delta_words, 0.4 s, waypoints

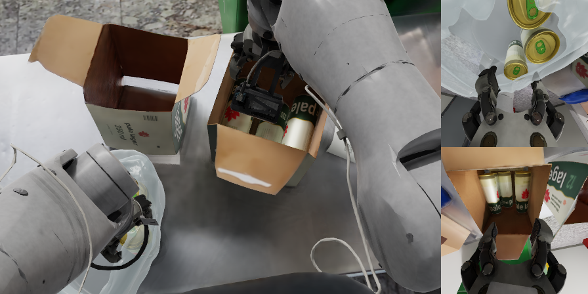R 68 639 366, -4 100 -2, -94 -3 33, 73. L -153 739 128, 0 100 0, 71 0 70, 69. Camera 912, 0 94 35, 100 0 0

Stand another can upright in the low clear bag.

R right 7 down 4 away 7 tipaway 1 ccw 2 tipright 2 close 1 L left 2 up 12 near 2 tipaway 0 open 1
